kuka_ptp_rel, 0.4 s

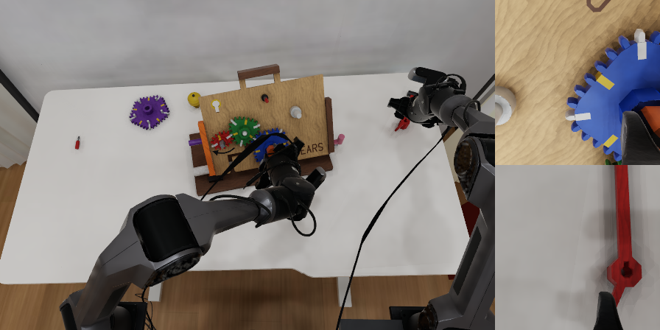R joints -6 131 -88 -14 27 29, 513 -389 82, 38 -15 -91, -39 -92 -1, 42. L joints -60 131 -86 65 54 23, 376 -22 143, 75 16 -64, -57 64 -51, 25. Camera 14 -10 873, 41 6 -91, 2 -100 -6

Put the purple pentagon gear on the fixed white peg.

R: GRIP(41.8)
L: PTP_REL {A1 0.06, A2 -0.50, A3 0.38, A4 0.20, A5 -0.58, A6 0.08}
L: GRIP(43.7)
